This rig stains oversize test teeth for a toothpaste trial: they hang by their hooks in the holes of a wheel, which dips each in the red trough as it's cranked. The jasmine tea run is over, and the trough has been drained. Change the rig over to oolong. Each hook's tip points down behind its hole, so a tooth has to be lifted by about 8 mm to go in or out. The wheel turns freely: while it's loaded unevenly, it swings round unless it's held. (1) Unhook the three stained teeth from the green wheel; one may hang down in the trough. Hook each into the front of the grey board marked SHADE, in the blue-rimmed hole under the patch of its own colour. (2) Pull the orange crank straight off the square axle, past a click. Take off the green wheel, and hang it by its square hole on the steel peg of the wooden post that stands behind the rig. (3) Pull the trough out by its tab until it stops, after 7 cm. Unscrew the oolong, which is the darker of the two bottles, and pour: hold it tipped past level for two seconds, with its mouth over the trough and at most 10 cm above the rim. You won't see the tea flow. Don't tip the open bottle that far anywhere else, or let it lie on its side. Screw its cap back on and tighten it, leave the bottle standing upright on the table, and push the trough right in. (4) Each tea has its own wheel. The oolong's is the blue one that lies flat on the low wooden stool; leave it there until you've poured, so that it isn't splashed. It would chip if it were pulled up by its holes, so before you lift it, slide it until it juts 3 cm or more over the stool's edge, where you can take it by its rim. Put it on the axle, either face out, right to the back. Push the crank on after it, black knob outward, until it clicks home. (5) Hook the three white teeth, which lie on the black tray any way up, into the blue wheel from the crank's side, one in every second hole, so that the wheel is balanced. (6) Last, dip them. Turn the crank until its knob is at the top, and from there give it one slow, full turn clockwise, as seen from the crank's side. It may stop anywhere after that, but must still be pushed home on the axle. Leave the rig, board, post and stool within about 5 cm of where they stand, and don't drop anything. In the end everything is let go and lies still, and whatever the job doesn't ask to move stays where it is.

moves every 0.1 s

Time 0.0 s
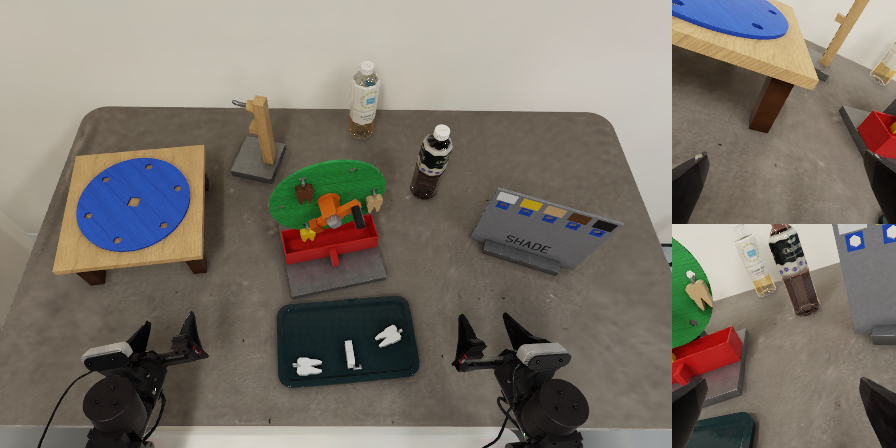C560 R564682313477521595592536514091 L430689313507530595591460506092

R487495505500499498460 L505497506501505501460
R474490510500498495460 L510493512502510503460
R472483514502500494465 L513490515503513504460
R474479517504502495484 L514487516504513505471
R472479517504501495494 L514484516505514505484
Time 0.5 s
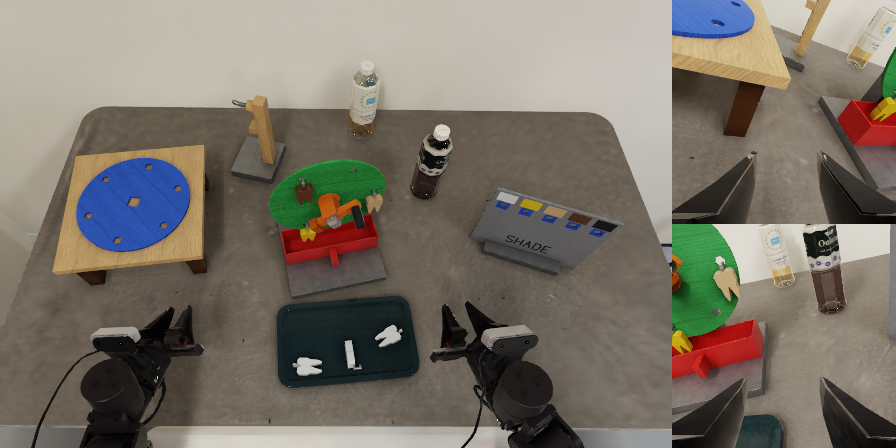C560 R551679317474526593594528519043 L435688318521530593593463491034

R472480516503500495500 L513484516505513504495
R471481515503500495500 L514485516505513504500
R470483515502500494500 L514486516504514505500
R470485515502500494500 L513487516504513505500
R470485515502499494500 L513488516504513505500
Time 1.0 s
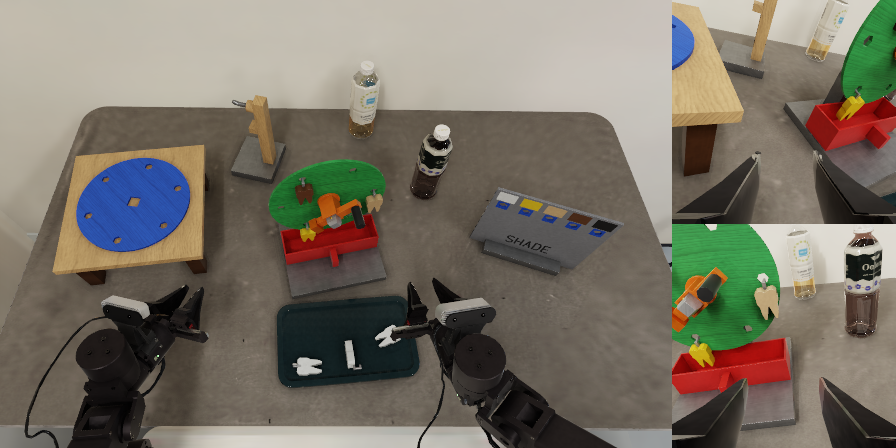C560 R535672324473526593596518523043 L441682325538528588590469470031

R470486514501499494500 L513489515503514504500
R469486514501499494500 L513489515503514504500
R469488515500499493500 L513490514503513504500
R468490515500499493500 L513491514503513505500
R468491515500499493500 L513491515503513505500
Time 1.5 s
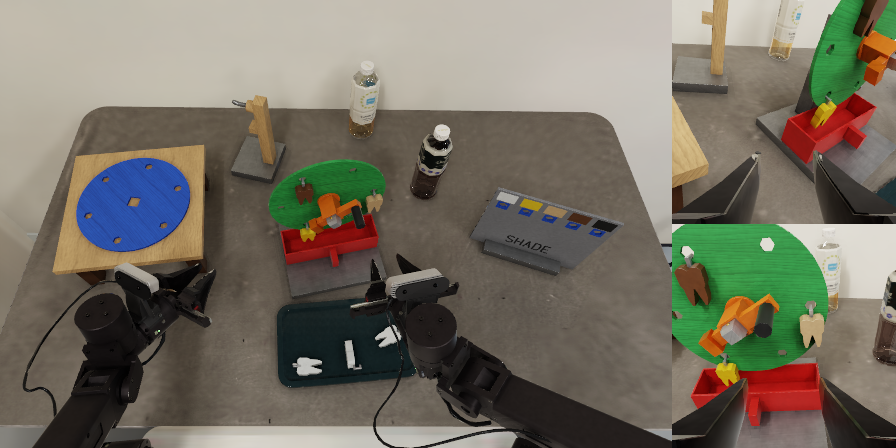C560 R521665331472527592596511526043 L447678331553527581585475453031

R480497509500500495500 L509495509502509503500
R481497510499501495500 L510497508501509503500
R474496514499501495500 L513495512501512503500
R470495516499500495500 L514494513501514504500
R470498516498501495500 L514495513501514504500
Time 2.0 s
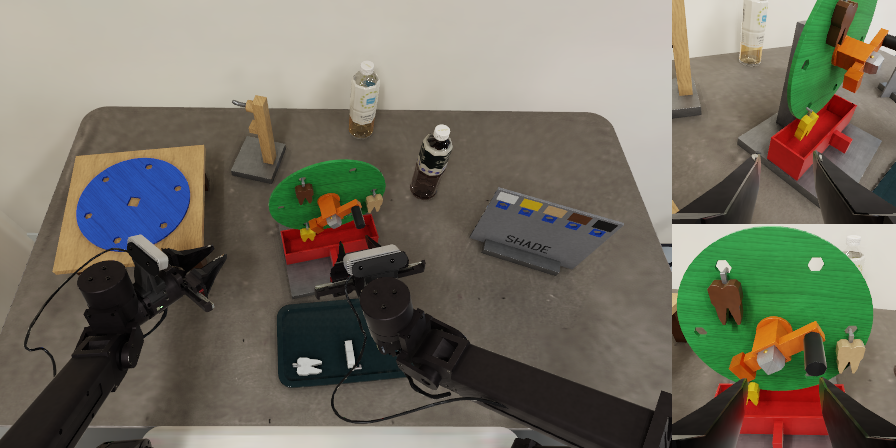C560 R507662338473530592596504527043 L452673338566527570575482436031

R470500518498502495500 L515495513501514504500
R472501516498502496500 L514496512501513504500
R472502517498502496500 L513496512501513504500
R470501518498503496500 L513496512501514504500
R470502518497503497500 L513496512500514504500
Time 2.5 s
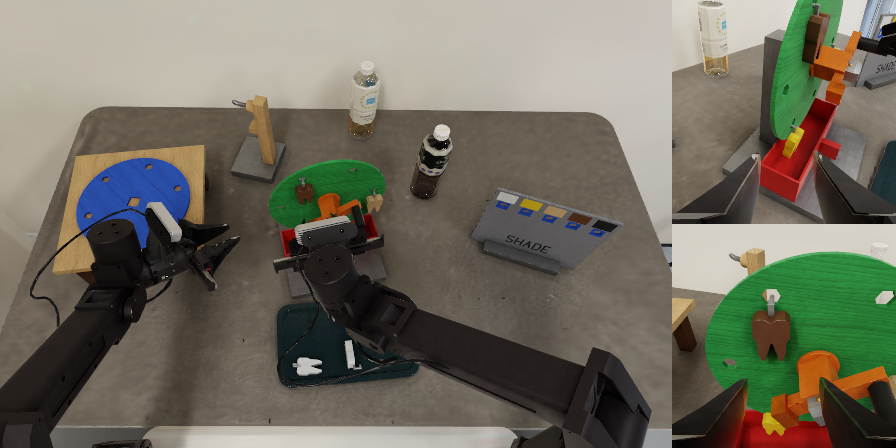C560 R492659347477533591597500525043 L458669345577530556561489422031

R483504510497502497500 L516496514500516504500
R495506503 L518494516501519505500
R500506501 L518494516501519505500
R499505501 L515497512500516504500
R499505501 L513500508499513503500
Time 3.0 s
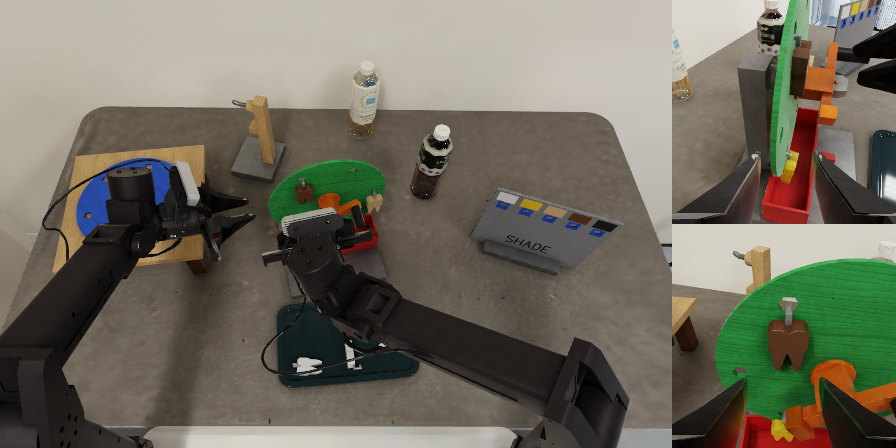C560 R489660349478535591597499524043 L466664354587534537540497409031

R499505501 L508502503499508502500
R499504500 L506502503499507502500
L506501505499507501500
L506501504498507501500
L506502503498507501500
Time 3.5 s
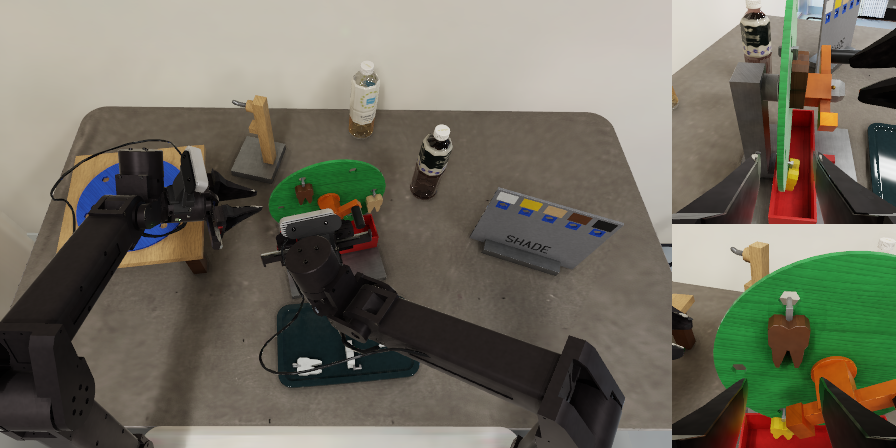C560 R489661349479536591597498524043 L468663356588536529532499405031

L506502503498507500500
L506502503498506500500
L505502502498506500500
L504502501498504500500
L502504499497503499500
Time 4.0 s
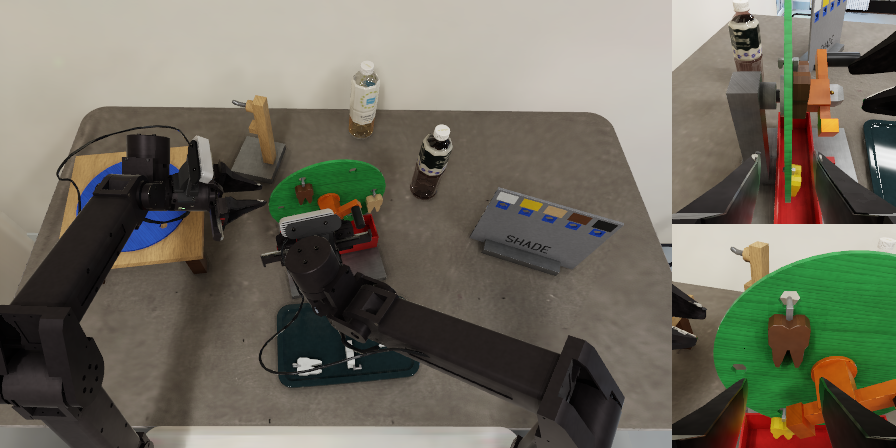C560 R489661349479536591597498524043 L470662358590538523525501403031

L502505499497501499500
L501505499
L501505499
L501504499
L501504499
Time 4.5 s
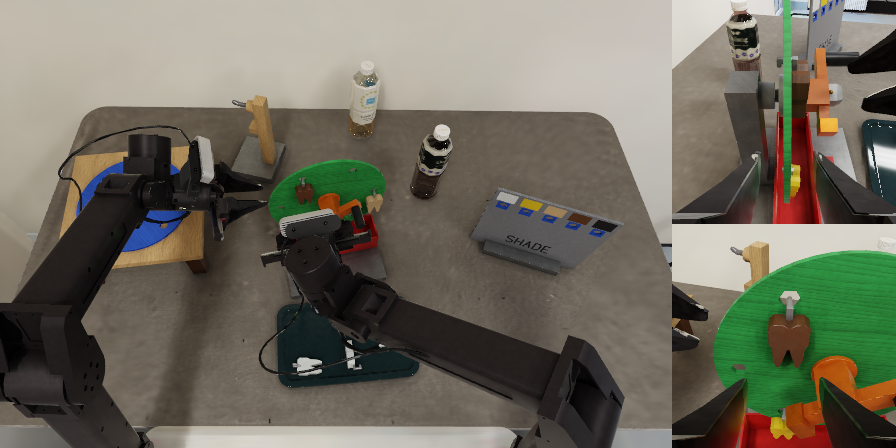C560 R489661349479536591597498524043 L470662358590538522524500403031

L500503499
hold
hold
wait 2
R500499510501500501500
R500497517
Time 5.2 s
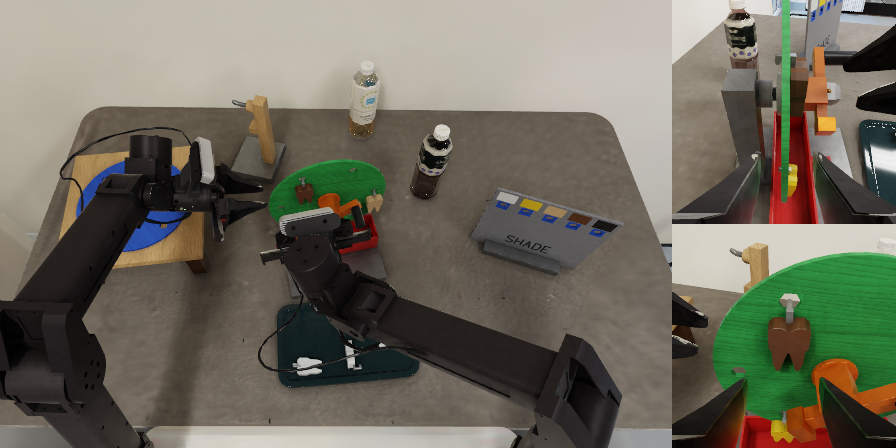C560 R489661351479535591597499523043 L471663358590538521523499403031

R500497518501501501500
R498497515
R497499512
R498500511
R498500509
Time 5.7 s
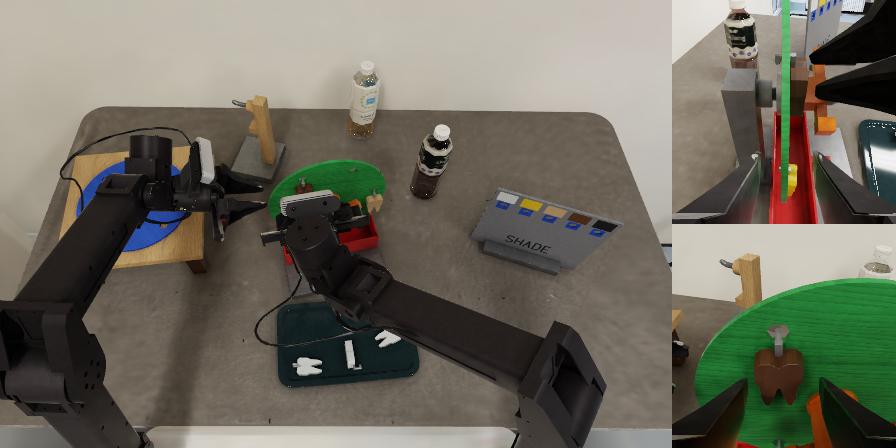C560 R489660357480534592598499521043 L471663358590538521523499403031

R497500508
R497501508
R498502508
R499502507
R499501504
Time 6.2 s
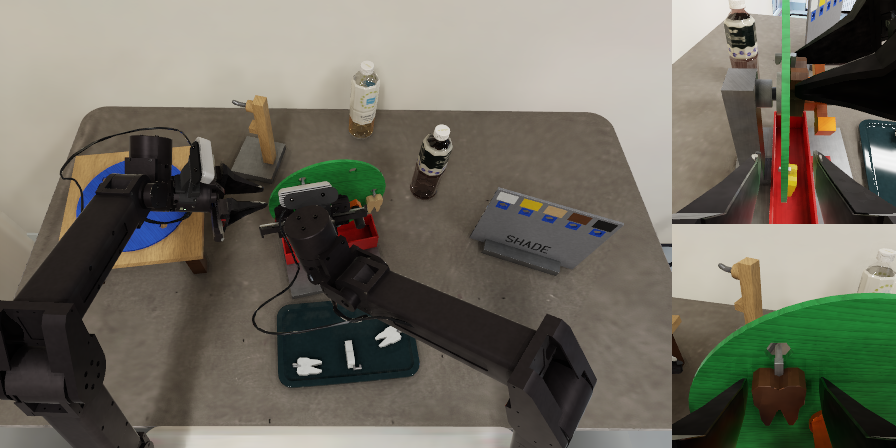C560 R488660361480534592598500521043 L471663358590538521523499403031

hold
hold
hold
hold
hold
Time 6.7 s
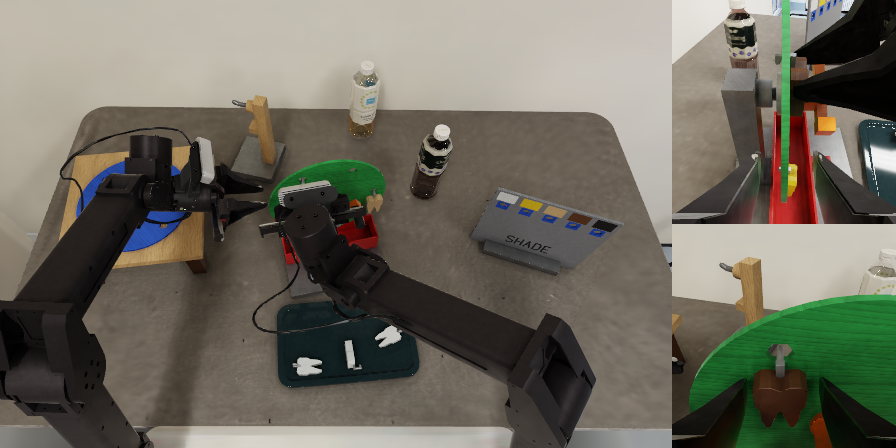C560 R488660361480534592598499522043 L471663358590538521523499403031

R500501500500499500477
R500500500500500500477
R500500500500500501488
R501500500500500501490
R500500500500500500490
R500500500500500500491
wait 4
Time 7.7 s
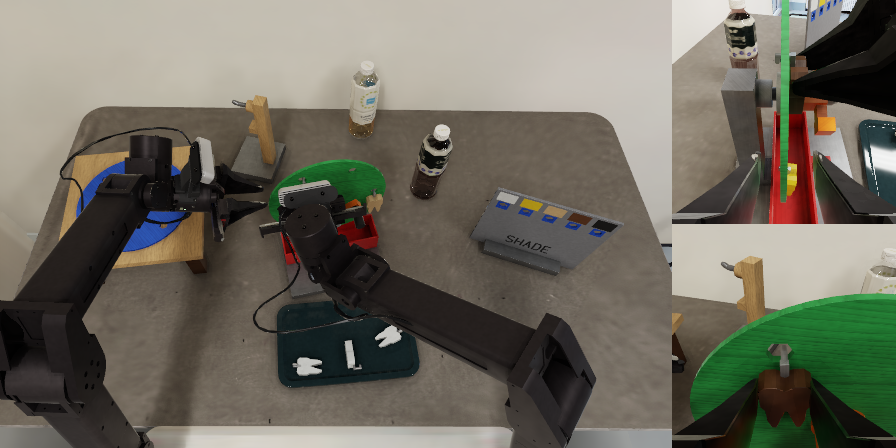C560 R488660361479535591597499523030 L471663358590538521523499403031

R507496501
R513492503
R519491505
R519493504
R519496504
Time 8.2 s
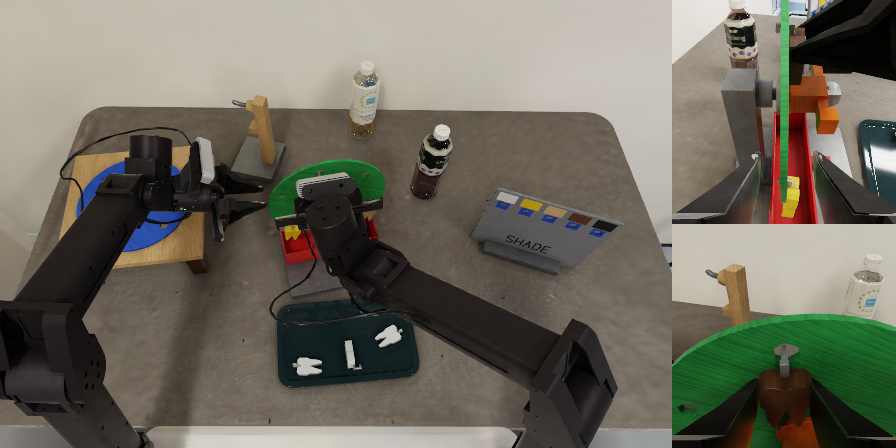C560 R495657363480534592598500522030 L471663358590538521523499403031

R518498504
R510499502 L507503502
R503499501 L511505504
R498499499 L512506505
R498499499 L506504505
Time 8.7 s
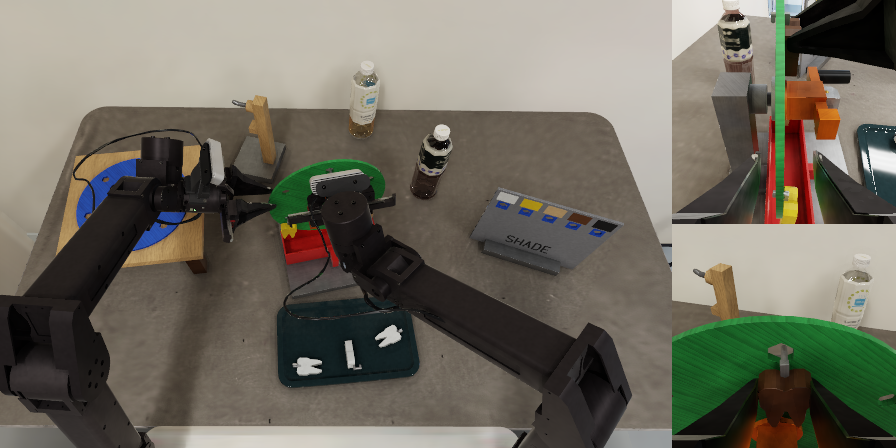C560 R499657363480535591598500522030 L475664358591537520522498402031

R498499499 L504503505
R498499499 L505504505
R499499499 L505505505
R499499499 L506505504
L505504505
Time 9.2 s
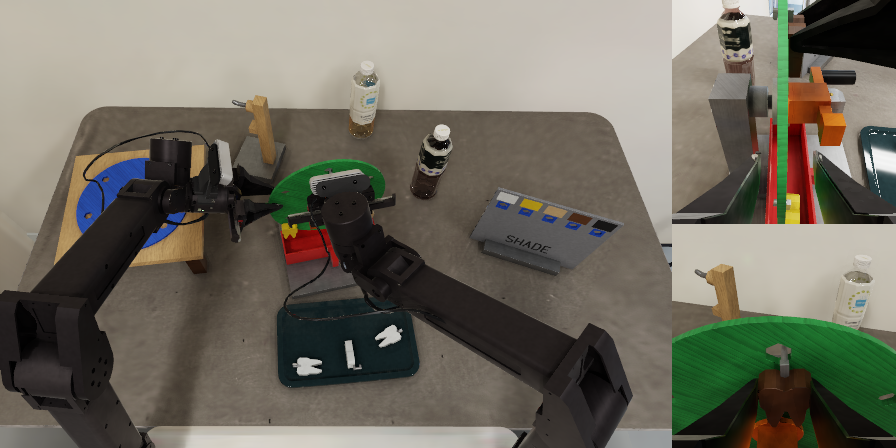C560 R499656363479535591597500522030 L477666359591537520522498403031

L505504505
L502503504
L500501504
L499501503
L499501503
L499501503
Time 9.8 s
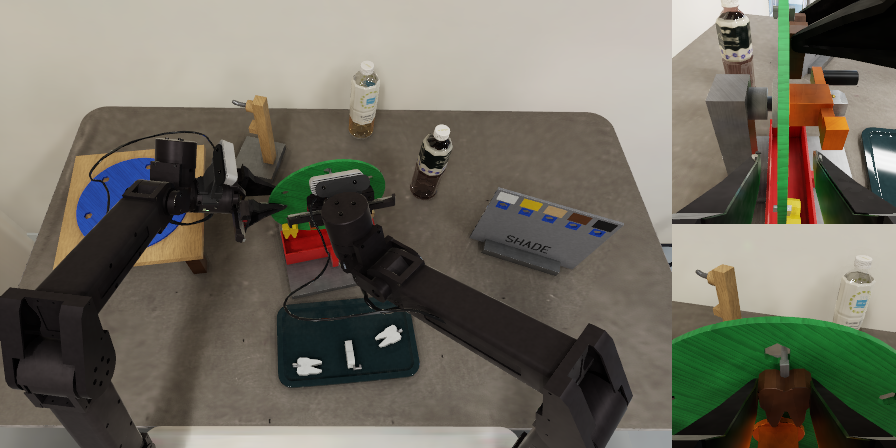C560 R499656363479535591597500522030 L479666359591537520522498403031

L499501503
L499500502
hold
hold
hold
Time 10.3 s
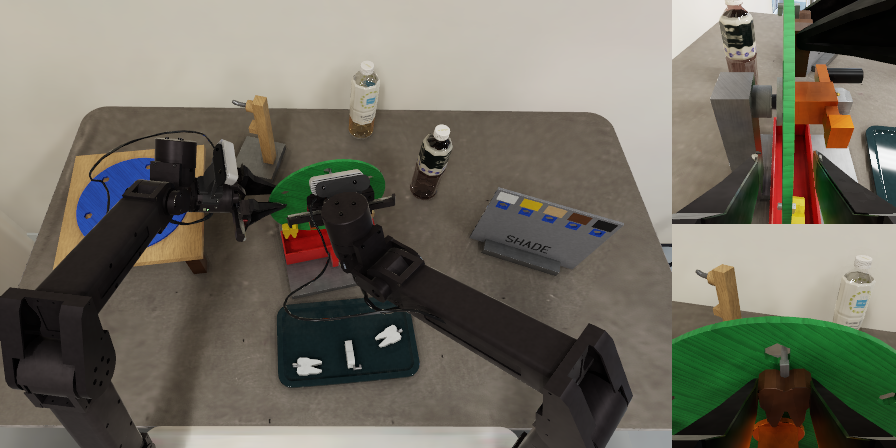C560 R499656363479535591597500522030 L478667360590538521523499403031

L500500500501500501469
L500500500501500500469
L500499500501500500484
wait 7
R500497500
R500494500
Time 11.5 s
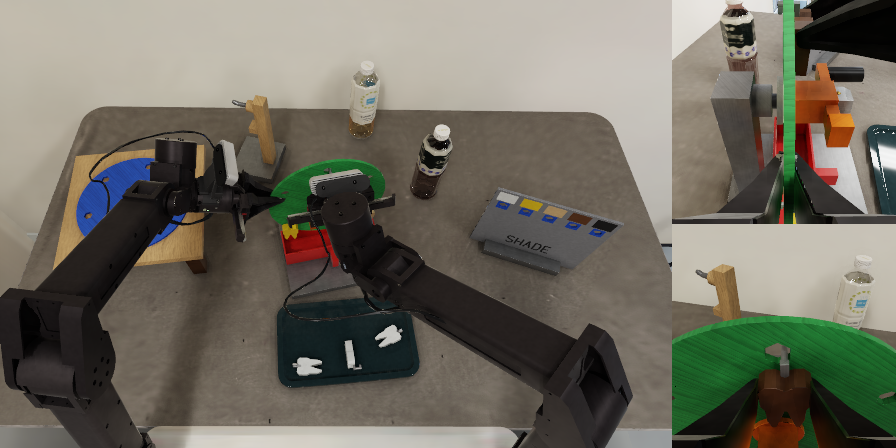C560 R499656363479535591597500522030 L478667360590538521524499403005

R500492500
R500494500
R499497500
hold
hold
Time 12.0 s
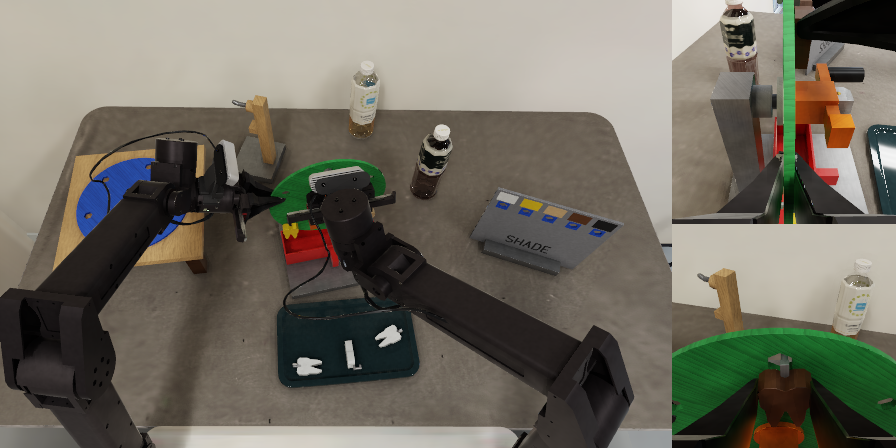C560 R499655363479535591597500523030 L478667360590538522524500403005

hold
hold
R500500497
R500500493
R502500487
R505500484
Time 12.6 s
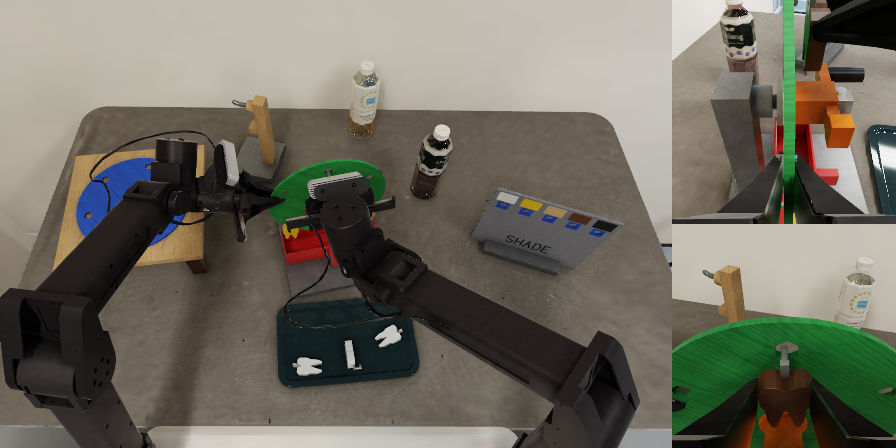C560 R498654360478535591597499524030 L478667360590538522523500403005

R519502485500503501490
R532505488500505501490
R529504494500506501490
R529504497500506501490
R534507497500506501490
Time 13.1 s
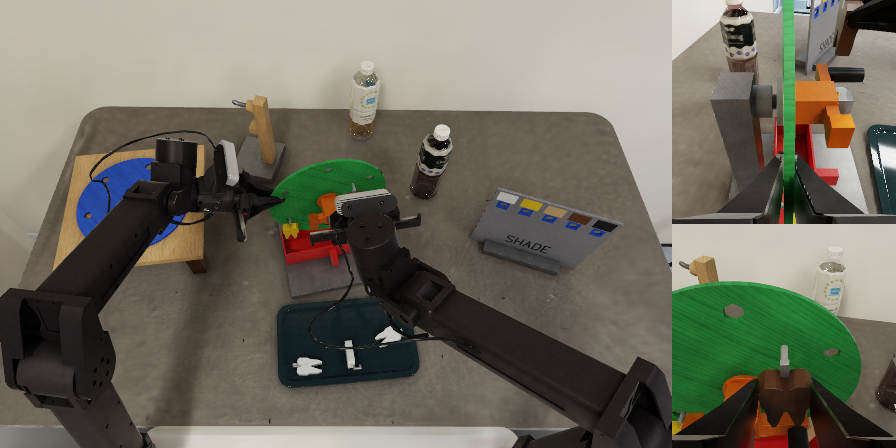C560 R509656355483535592598499519030 L478667360590538522523500403005

R540507497500507501490
R539506497500507501490
R538506497500506502490
R538507497500506502490
R538507497500506501490
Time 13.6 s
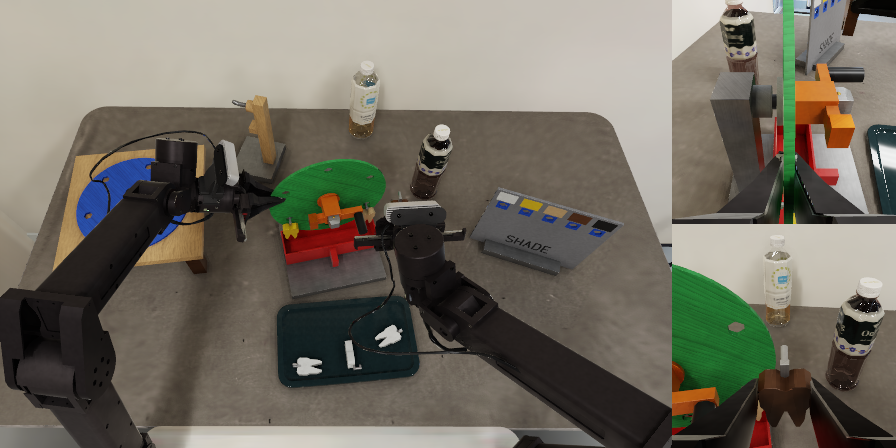C560 R530660353493535593600500507030 L478667360590538522523500403005

R537507497500506501490
R537507497500505501490
R537508496500505501490
R537508496500505501490
R537508496500505501490
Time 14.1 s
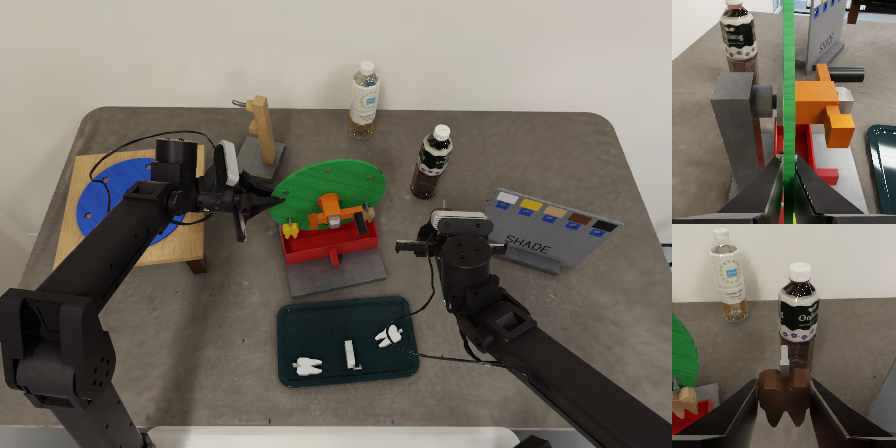C560 R548663351502535593600502497030 L478667360590538522523500403005

R536508496500505501490
R536510496500505501490
R536510496500505501490
R535510496500505501490
R535510497501504501490
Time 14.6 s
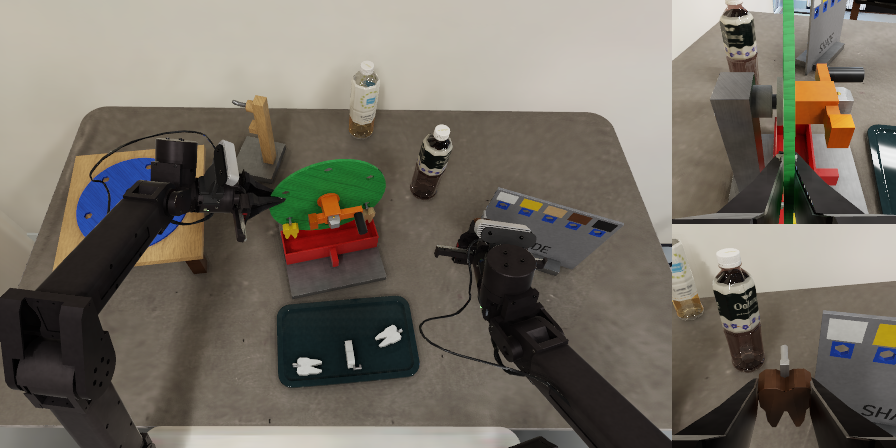C560 R567668349511536593599503487030 L478667360590538522523500403005

R535511497501504500490
R534511496501504500490
R534511496501504501490
R534512496501504501490
R533511497501504501490
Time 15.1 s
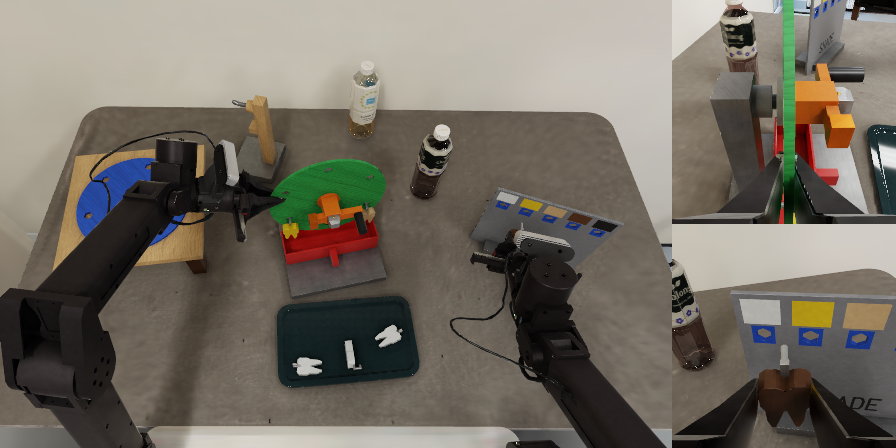C560 R584674347519536591597504478030 L478667360590538522523500403005

R533511497500504500490
R534512496500504500490
R533512496501504500490
R529510497501504500490
R524507498501503500490
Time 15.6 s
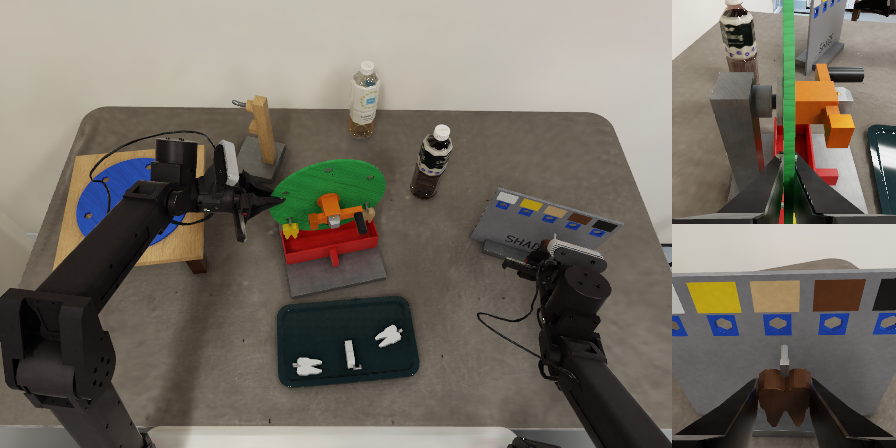C560 R601680345527537589595505469030 L478667360590538521523499403005

R519505499
R515505499501501500490
R508503499
R506502501
R507501503501501500490
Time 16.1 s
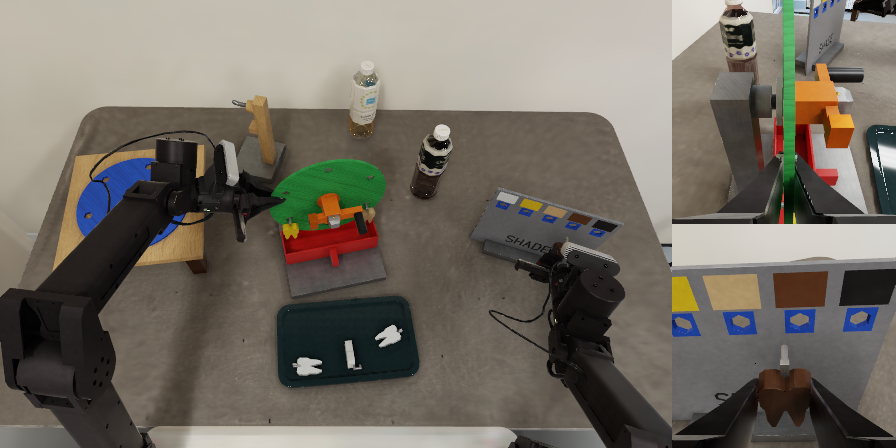C560 R606683345529537588594505467030 L479667360590538521523499403005

R507501504
R507499505
R507499504
R506499504
R505499504501500500490
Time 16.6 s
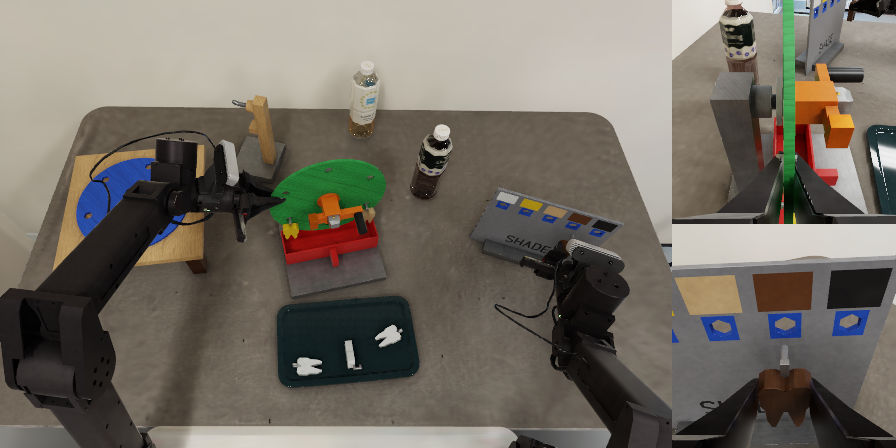C560 R609684347530537588594505466030 L479667360590538521523499403005

R503498502
R501497501
R500498500
hold
hold
hold
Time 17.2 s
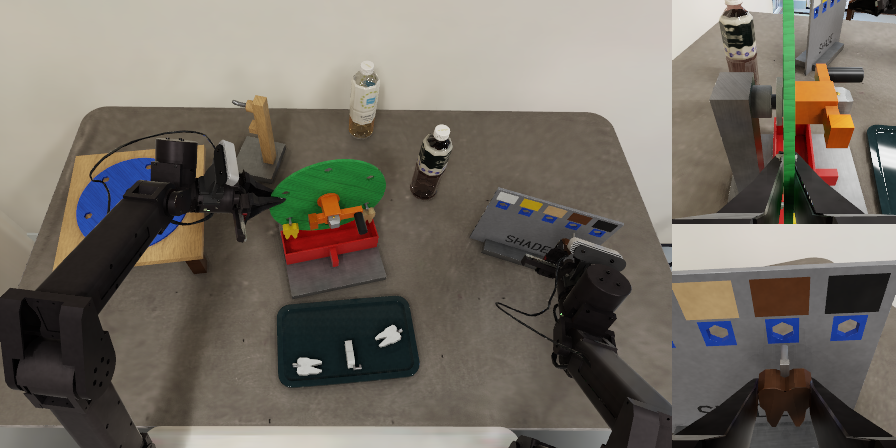C560 R610683347530537588594505466030 L479667360590538521523499403005

hold
hold
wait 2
R502502504499500500490
R503505508498499499490
R503503510
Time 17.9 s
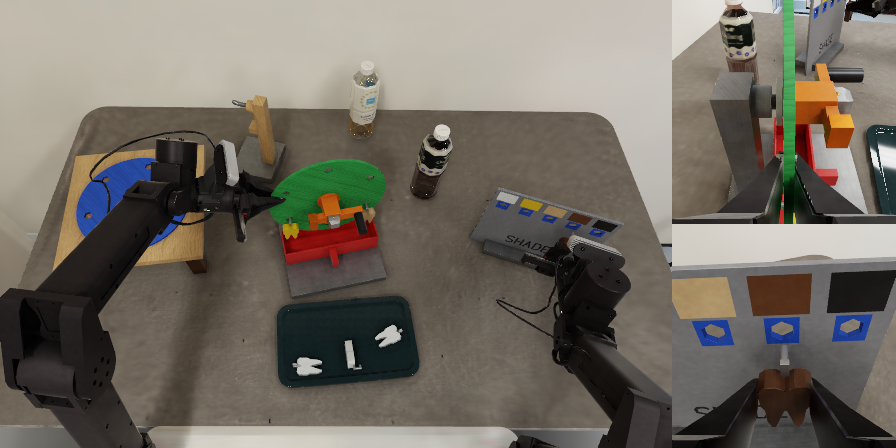C560 R611685349530538588594505466030 L479667360590538521523499403005

R503500510
R503499510
R503498510
R503498510
R503498509
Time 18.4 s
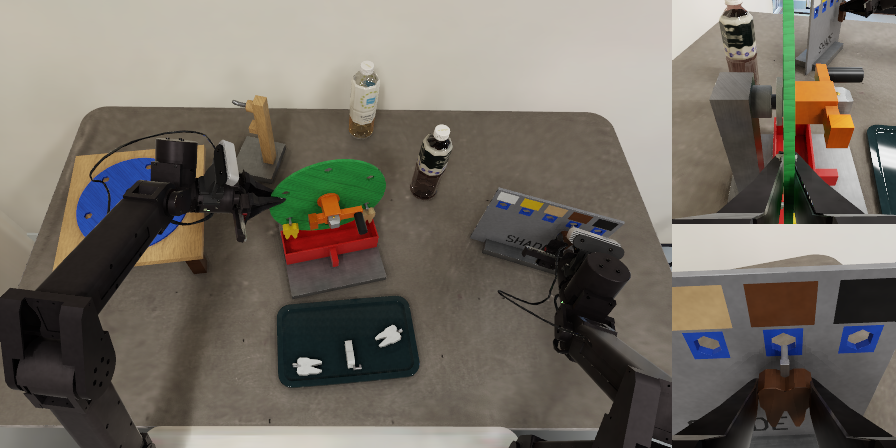C560 R612685353530539587594504466030 L479667360590538521523499403005

R502497508
R501498505
R500498503
R500501503
R500504502
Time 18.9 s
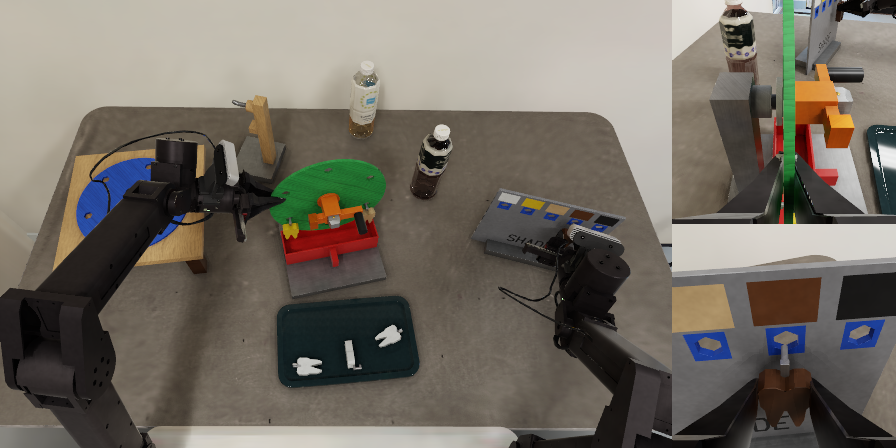C560 R613686354530538587594504466030 L479667360590538521523499403005

R499504502
R499503501
R498502500
R498500500
hold
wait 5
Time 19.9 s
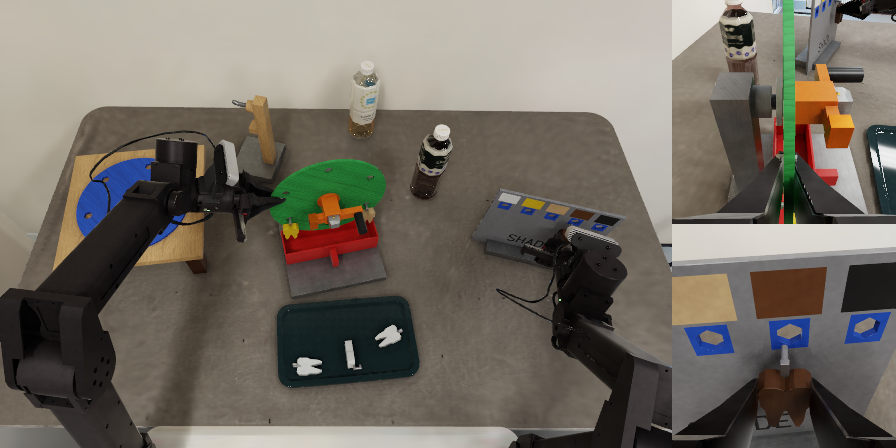C560 R612687354529538588594504467030 L479667360590538521523499403005

R499500494
R497500488
R497497484499499500490
R497496482499497500490
R497496483499497500490
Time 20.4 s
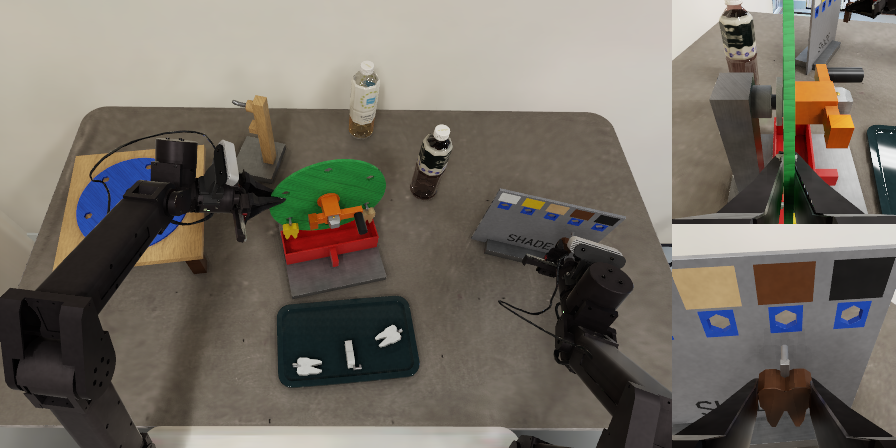C560 R611685348528538588595504469030 L479667360590538521523499403005

R497498485498497500490
R498498488
R499500496
R501502503
R502501507
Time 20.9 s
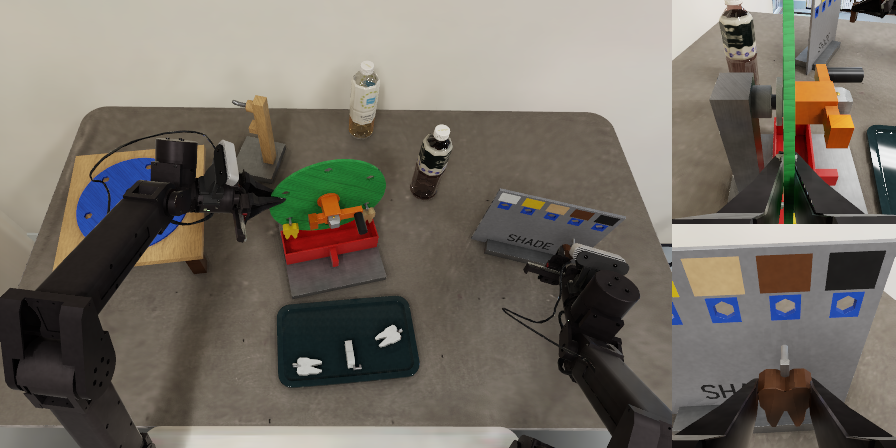C560 R610685345526539588595503470030 L479667360590538521523499403005

R501498509
R501497509
R502496506
R502496503
R502497502
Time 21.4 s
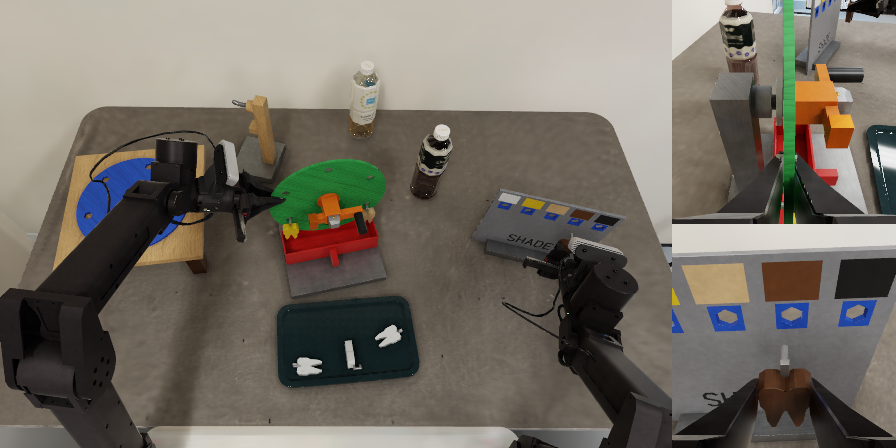C560 R610685348525540588596503471030 L479667360590538521523499403005

R502497501
R502497501
R502497501
R502497501
R501498500
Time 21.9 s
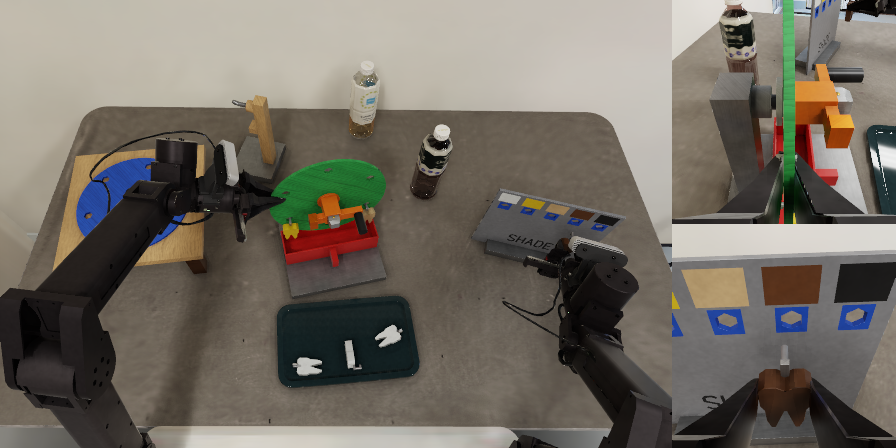C560 R610684348525539588596503471030 L479667360590538521523499403005

hold
hold
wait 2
R503500503500499500490
R507500506
R507499509501497500490
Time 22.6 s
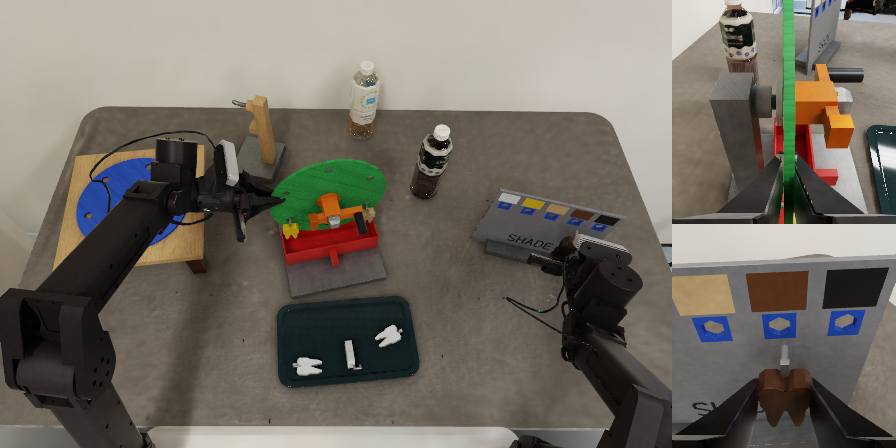C560 R613684349526539588595503470030 L479667360590538521523499403005

R504499509501496500490
R501498506501497500490
R499498503
R498499505
R498499508500498500490
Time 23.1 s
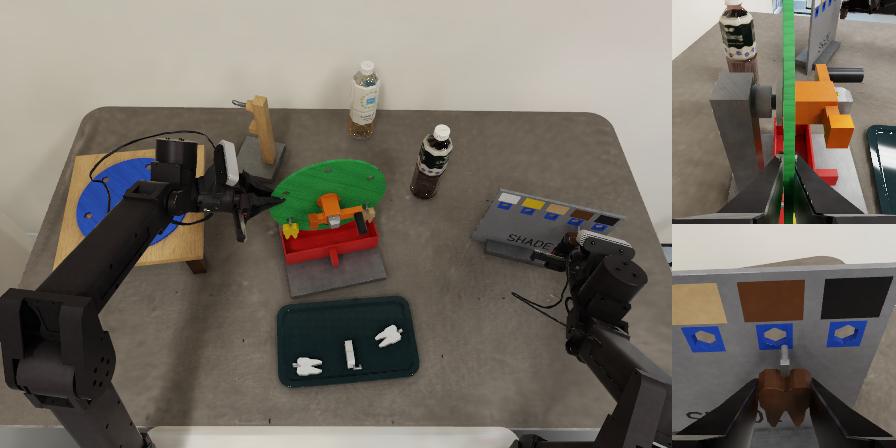C560 R614684352524539589596504472030 L479667360590538521523499403005

R499499510
R499500510
R499501509
R500500509
R499500506
